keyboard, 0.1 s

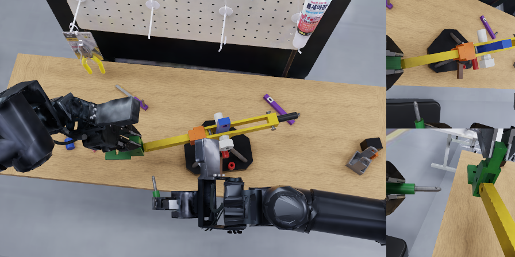R -72 864 156, -70 70 13, 71 68 16, 15. L -135 816 287, 51 86 4, 1 4 -100, 16. Camera 1164, 0 93 36, 100 0 0

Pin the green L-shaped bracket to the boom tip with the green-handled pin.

R> x15 L> d2 q2 x16
